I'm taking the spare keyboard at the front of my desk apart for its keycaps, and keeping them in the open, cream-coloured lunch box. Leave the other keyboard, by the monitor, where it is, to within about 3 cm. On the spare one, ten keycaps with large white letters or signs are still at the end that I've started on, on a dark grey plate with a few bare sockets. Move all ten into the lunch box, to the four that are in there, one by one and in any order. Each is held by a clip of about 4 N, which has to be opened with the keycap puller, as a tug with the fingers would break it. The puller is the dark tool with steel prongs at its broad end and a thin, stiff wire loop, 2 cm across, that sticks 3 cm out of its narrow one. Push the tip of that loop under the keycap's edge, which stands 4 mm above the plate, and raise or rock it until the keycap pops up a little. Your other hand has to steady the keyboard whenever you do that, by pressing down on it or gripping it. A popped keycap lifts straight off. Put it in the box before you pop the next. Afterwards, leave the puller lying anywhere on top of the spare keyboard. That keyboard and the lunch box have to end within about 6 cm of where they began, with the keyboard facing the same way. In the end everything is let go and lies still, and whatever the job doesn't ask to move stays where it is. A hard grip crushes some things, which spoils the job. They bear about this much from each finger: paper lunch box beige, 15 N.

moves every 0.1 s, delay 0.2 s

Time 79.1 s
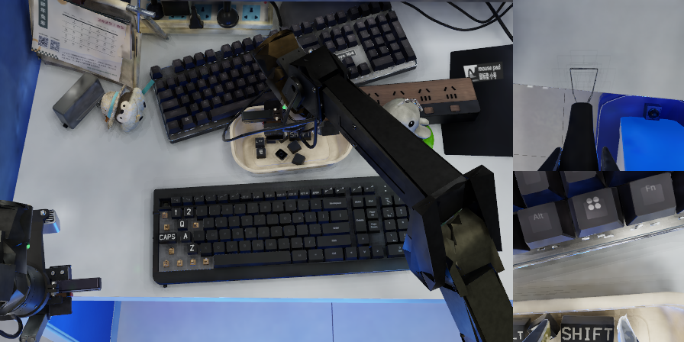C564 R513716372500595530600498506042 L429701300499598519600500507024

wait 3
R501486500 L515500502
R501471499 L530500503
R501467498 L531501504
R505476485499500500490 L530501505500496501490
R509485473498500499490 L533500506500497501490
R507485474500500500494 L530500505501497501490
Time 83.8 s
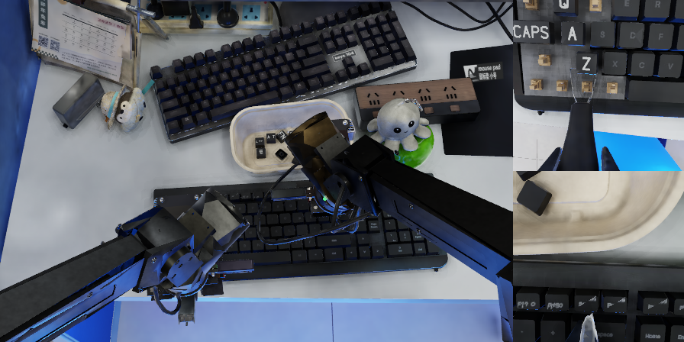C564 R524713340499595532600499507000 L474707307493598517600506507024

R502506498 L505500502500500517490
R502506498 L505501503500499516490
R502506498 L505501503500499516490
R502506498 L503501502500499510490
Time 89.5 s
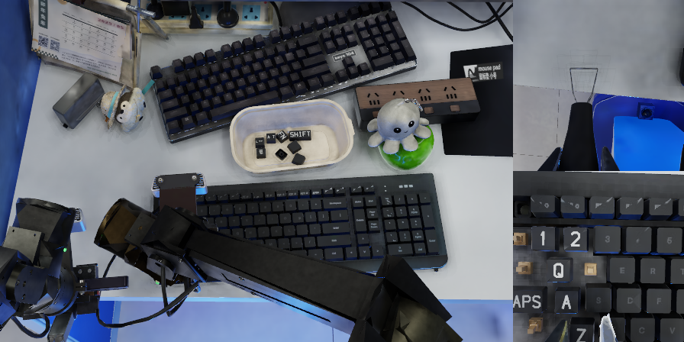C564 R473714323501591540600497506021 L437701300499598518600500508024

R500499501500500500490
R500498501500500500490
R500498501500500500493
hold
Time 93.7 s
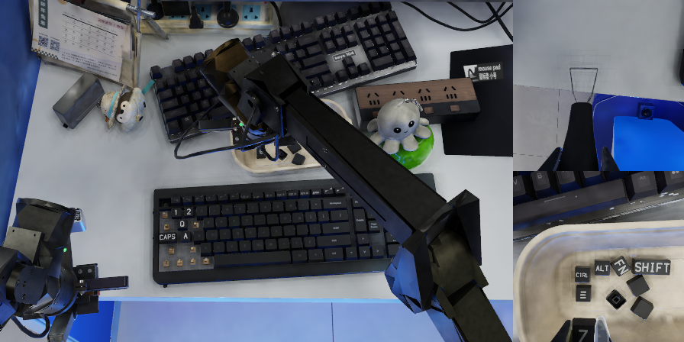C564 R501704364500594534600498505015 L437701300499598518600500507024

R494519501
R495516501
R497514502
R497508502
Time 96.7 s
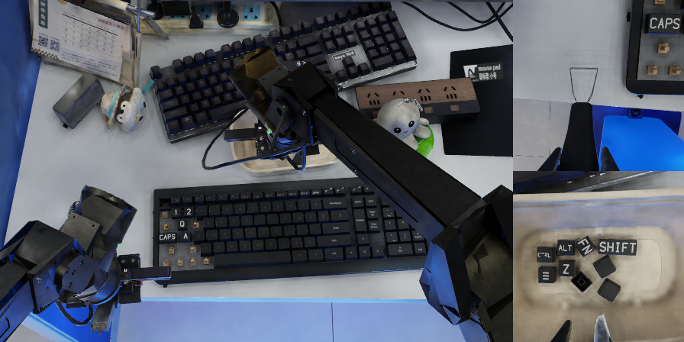C564 R509704357501595531600497506013 L451701304500599517600499505024

R514496484500500501500 L520502509501497501490
R519498477 L522506510
R520497476 L523507510
R517503481501500501489 L513506507
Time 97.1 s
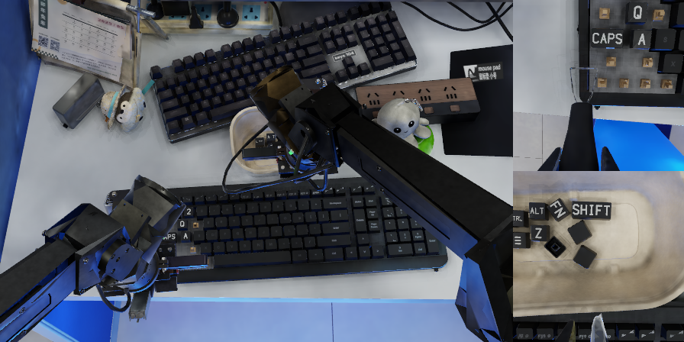C564 R516704350501595531600497506011 L462702307499599517600500506024

R514510483500500501489 L504505505
R513512485 L500505503
R507507491 L499505502
R503507497 L499504502
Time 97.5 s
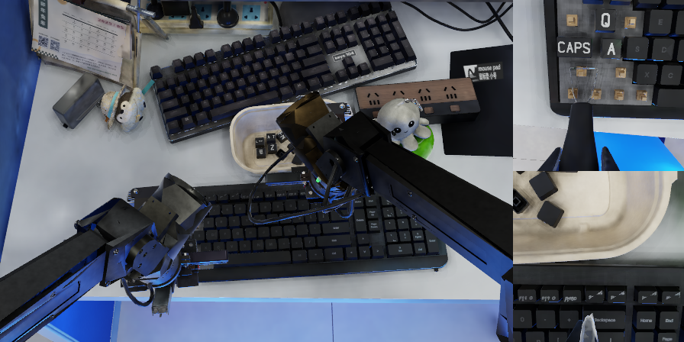C564 R522706342501595530600498505000 L467704309499599517600500507024

R500509500 L499504501
R500510500 L499503501
R500509500 L499502501
R501510499 L499502501
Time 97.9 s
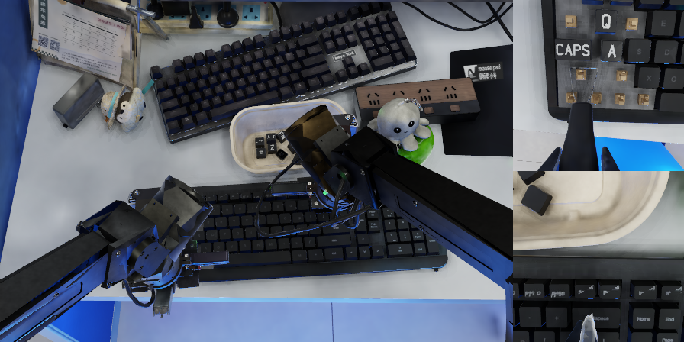C564 R524710340500595531600498505000 L467706309499598518600500507024

R501507499 L499502501
R501507499 L499502501
R501508499 L499502502
R501509499 L499502502
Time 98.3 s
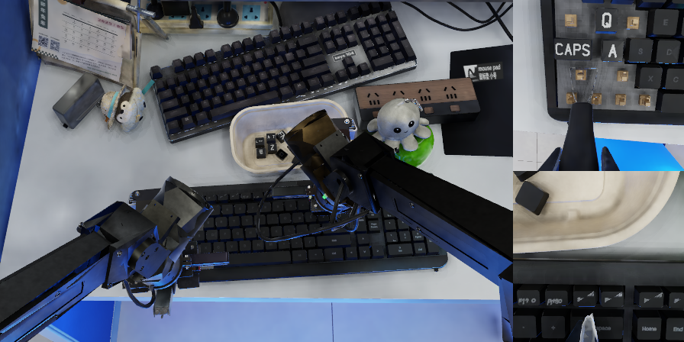C564 R524712340500595531600499505000 L467707309499598518600500507024

R501506499
R501505499
R502505498
R502506498
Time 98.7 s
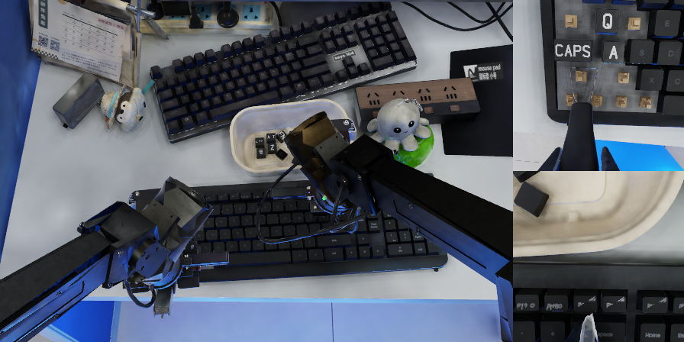C564 R524713340499595531600499505000 L467707310499598518600500507024

R502506498
R502505498
R502506498
R501506497
R501506498 L500500501
R502507498 L500500502
R502507497 L499500504
R502506498 L500500504
R502507497 L500500504
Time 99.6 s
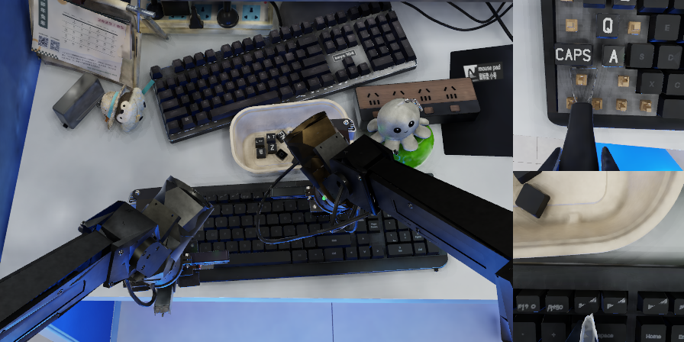C564 R523713341499595532600499505000 L466707310498598518600500508024

R502507497 L500501503
R502507497 L501501502500502501490
R502507497 L501501501500502502490
R502507497 L502501502500501506490
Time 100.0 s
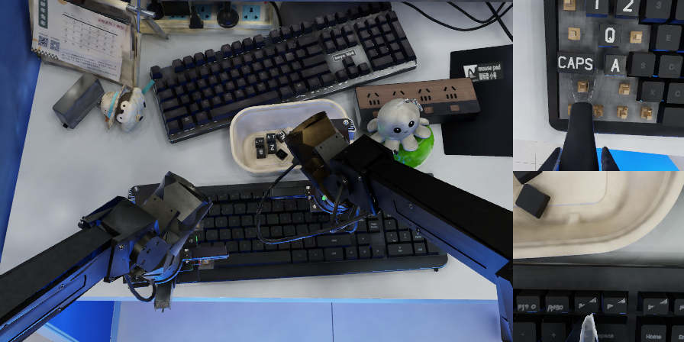C564 R523713341499595532600499505000 L466707312498598518600500509024

R502507497 L503500502500501509490
R502506497 L504500502500501510490
R502506497 L503500502500500509490
R502507497 L503501502500500509490
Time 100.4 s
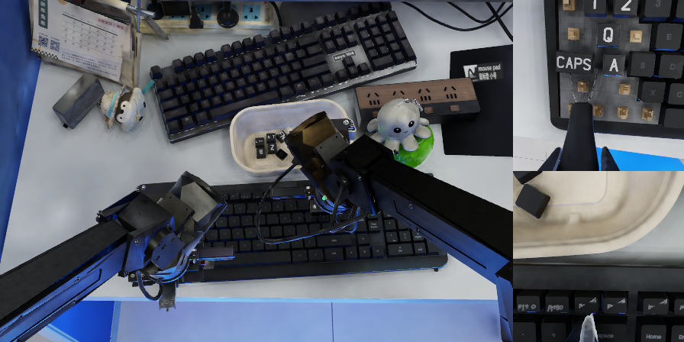C564 R523713341499595532600499505000 L467707312492598517599507508024

R502507497 L503501502500500509490
R502507497 L502501502501500505490
R502507497 L501501502
R502507497 L500501499501500496490
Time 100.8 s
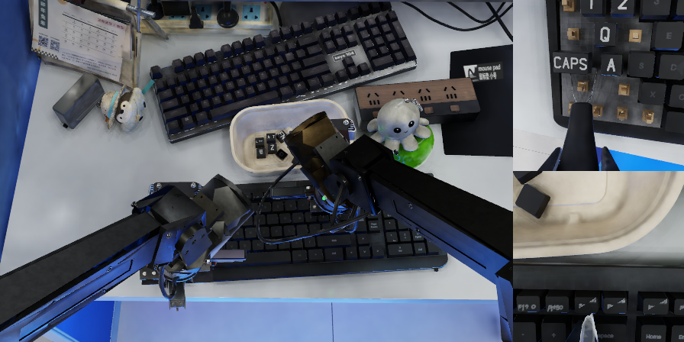C564 R523713341499595532600499505000 L468707312479596517598521507024

R502506497 L499501497501500493490
R502507497 L498501495500500490490
R502507497 L498501492499501490490
R502507497 L500499492499501490490
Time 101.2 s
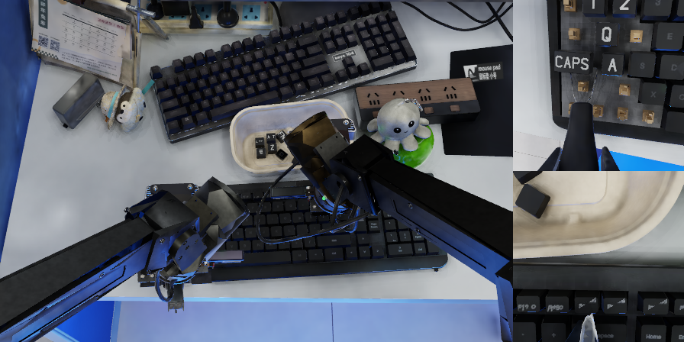C564 R523713341499595532600499505000 L467707311483597519598516508024

R502507497 L501497493499502490490
R502500497 L501494495499502491490
R502493497 L502491498500502493490
R491486494499499499532 L503487497500502496490
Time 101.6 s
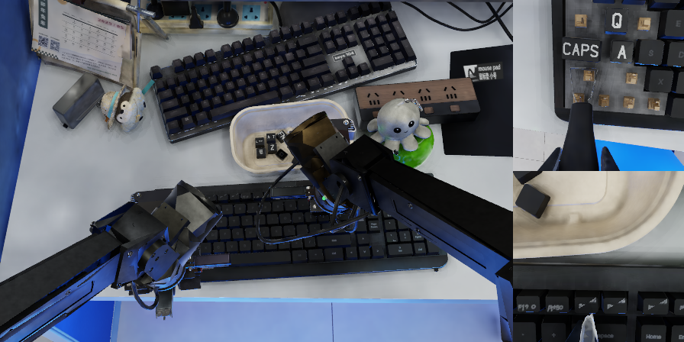C564 R523713341499595532600499505000 L466707309492598518599506509024

R478479492500499499532 L503485497
R477481491501500499523 L502487497
R476493490502501498505 L490492493
R473501491502502498500 L477496489
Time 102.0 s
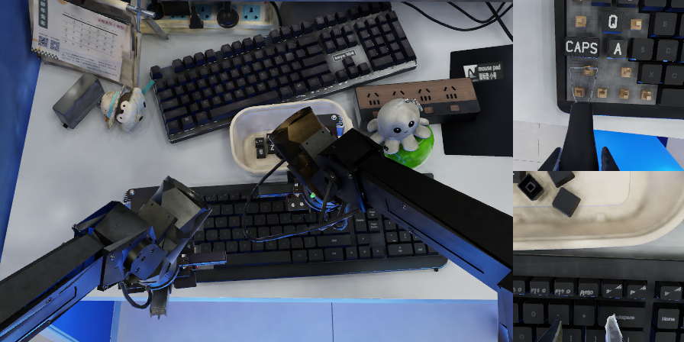C564 R518707339498595532600500508029 L466703309497598519600501508024

R468502491503501499500 L471498488
R467501492504502499500 L472499488
R467501493504502498500 L472499488
R468501493504502498500 L472499488
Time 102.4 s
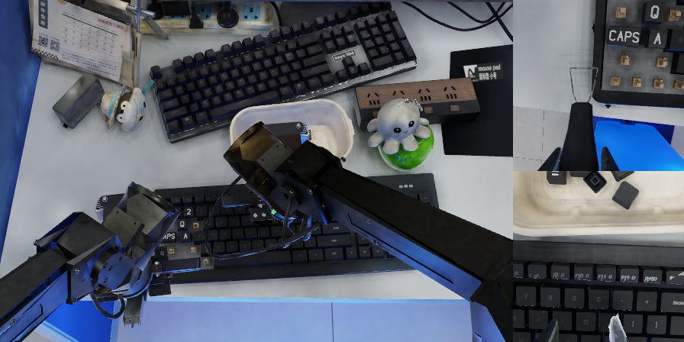C564 R506707336498594535600499508032 L457701305497598519600501509024

R469501492504502499500 L472499488
R469501493505502499500 L472499487
R468501493505502499500 L473499487499503499490
R468501493504502498500 L472499488499503499490
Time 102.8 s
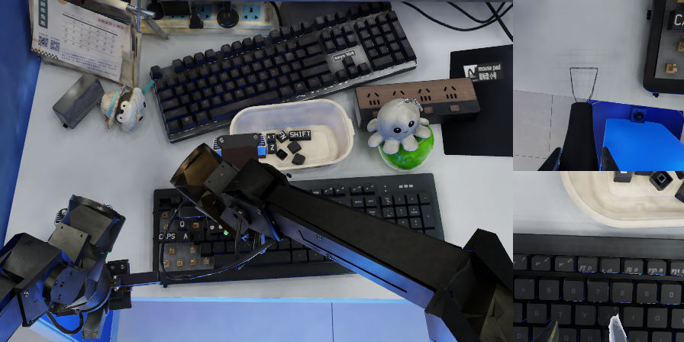C564 R491707333498592540600499507032 L445701301498598519600501510024

R468501492504502498500 L472500488499503499490
R470501492504501498500 L473500488499503499490
R485501495503501498500 L486500492499504498490
R488500497503502498500 L498499497500504498490
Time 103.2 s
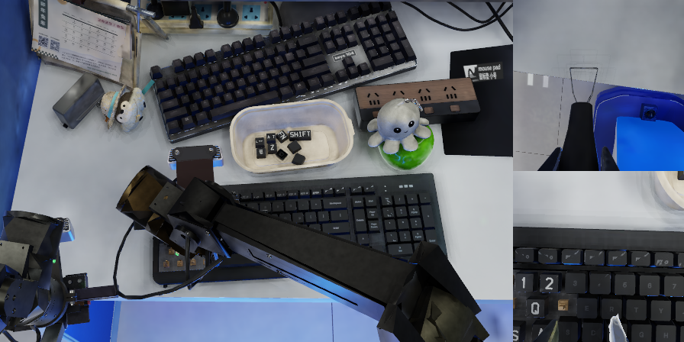C564 R479708331498590544600499507032 L434701297497598519599501511024

R486499498503502498500 L504499500500503498490
R484500496503501498500 L503499500
R487501494502501498500 L503499500
R491500497503501498500 L503499500
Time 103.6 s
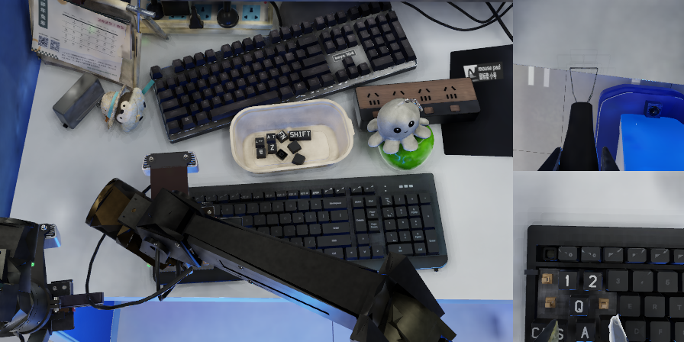C564 R469708329498588547600499506032 L430701295497598518600501509024

R494500499502501498500 L502499500
R495500499
R498499499
R500502498
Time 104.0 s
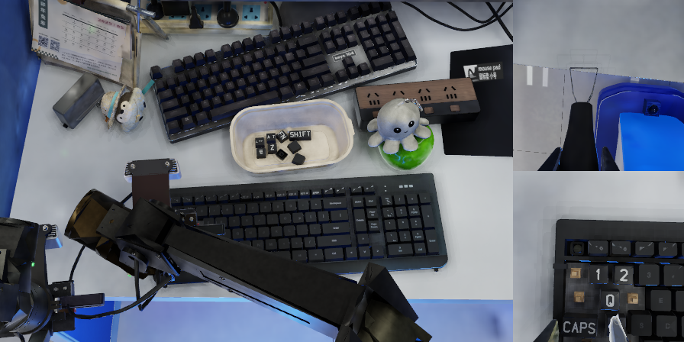C564 R464708328498587548600499506032 L430701295499598518600500508024

R501505499
R501507499
R501505500
R501503500
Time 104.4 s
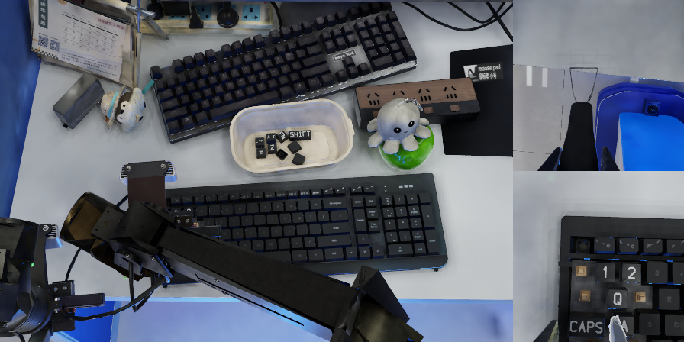C564 R463709327499588548600498506032 L430701295499598518600500508024

hold
hold
hold
R502500500
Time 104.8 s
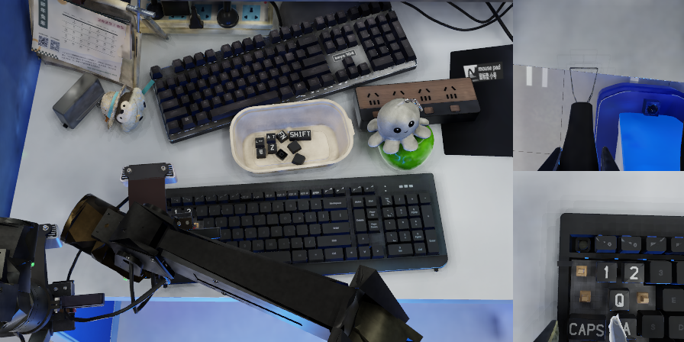C564 R463710327499588548600498506032 L430701295499598518600500508024

hold
hold
hold
hold
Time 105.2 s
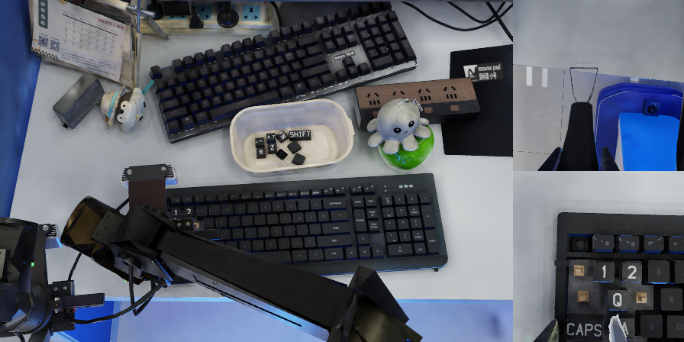C564 R464711327500587549600497506032 L430701295499598518600500508024

R501503500501500500500
R501507500
R499505500
R498502501
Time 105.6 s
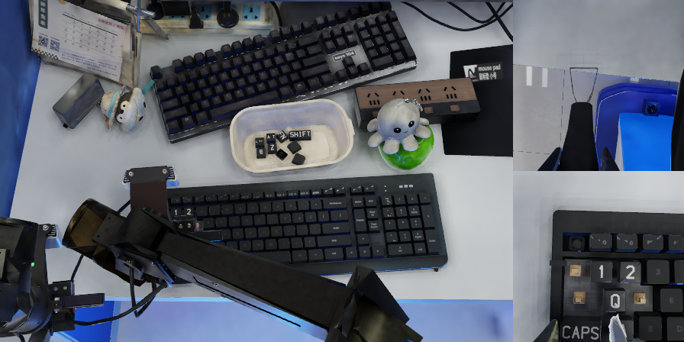C564 R464712327501587550600496506032 L430701295499598518600500508024

R499502500
hold
hold
hold
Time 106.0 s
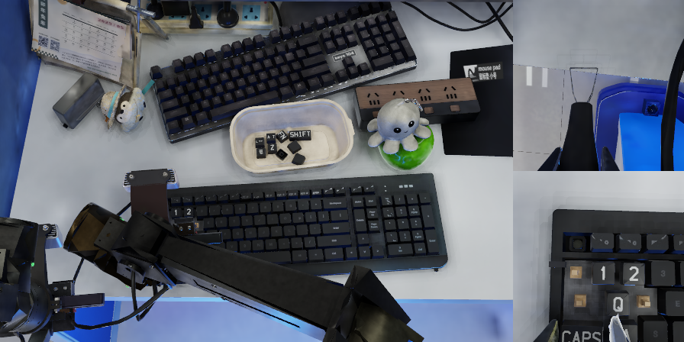C564 R464713327500586551600496506032 L430701295499598518600500508024

R501499499499500500489
R501499499499500500489
R500498500500500500493
R501498500
